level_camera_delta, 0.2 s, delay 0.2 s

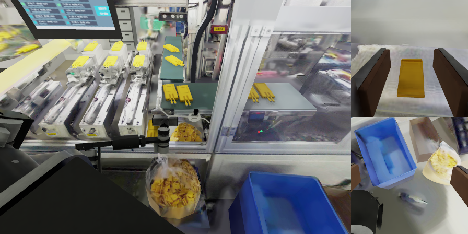R 546 108 -195, 28 83 49, 86 0 -50, 74. L -51 695 798, 0 43 90, 100 0 0, 33. Base. Head 32 42. Camera 729, 1 67 74, 100 -1 0

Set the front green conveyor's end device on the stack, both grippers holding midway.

R499503506500500501468 L501494496500500500501 B500500500 E500500
